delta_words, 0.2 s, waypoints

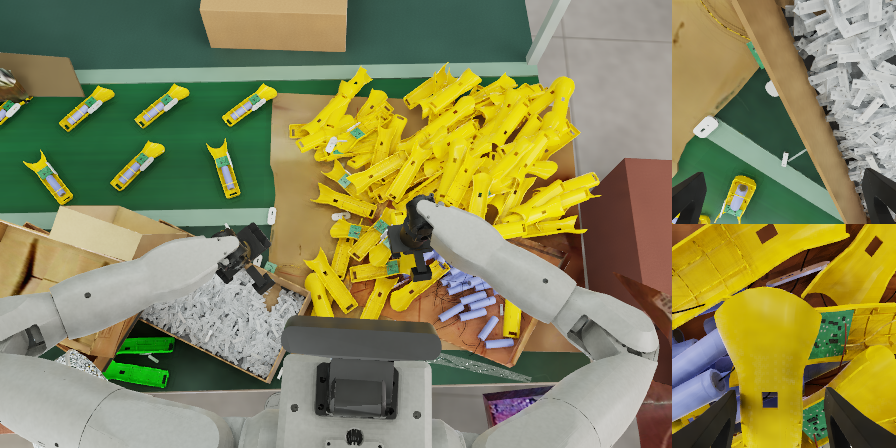R 171 1307 444, -5 100 -3, -98 -6 -16, 50. L -210 1275 423, 0 96 28, -76 18 -62, 89. Camera 1391, 0 93 36, 100 0 0

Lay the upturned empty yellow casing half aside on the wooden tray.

R right 4 down 2 away 11 tipaway 1 cw 1 close 2 L right 0 close 1
